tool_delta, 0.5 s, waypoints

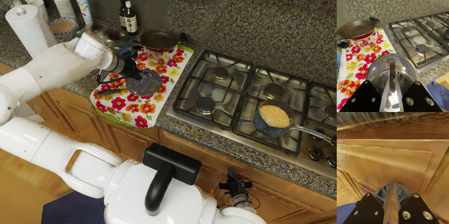R 298 1029 362, -5 36 93, 100 0 5, 0. L -110 705 675, 48 77 43, 67 -1 -74, 13. Camera 886, 0 83 56, 100 0 0

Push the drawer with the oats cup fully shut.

R507507509499501500500 L532557518493500509487
